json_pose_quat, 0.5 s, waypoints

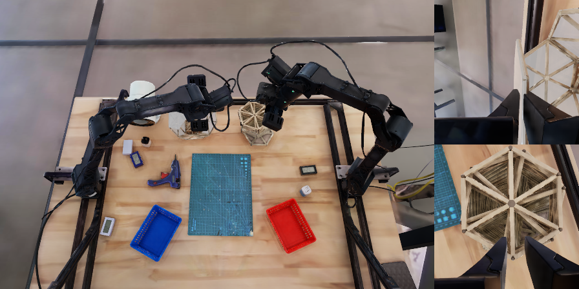R 221 -157 179, 10 33 -94, 95 -30 -1, 15. L 283 85 163, 67 9 -74, -74 -4 -67, 3. Camera -305 15 1054, 42 0 -91, -1 -100 0
{"right": {"position": [0.221, -0.157, 0.179], "rotation": [0.106, -0.795, -0.581, -0.139], "gripper": 0.015}, "left": {"position": [0.283, 0.085, 0.163], "rotation": [0.281, -0.683, 0.634, -0.229], "gripper": 0.003}}

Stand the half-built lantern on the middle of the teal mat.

{"right": {"position": [0.183, -0.210, 0.194], "rotation": [0.105, -0.795, -0.581, -0.140], "gripper": 0.040}, "left": {"position": [0.274, 0.081, 0.195], "rotation": [0.272, -0.664, 0.656, -0.235], "gripper": 0.000}}
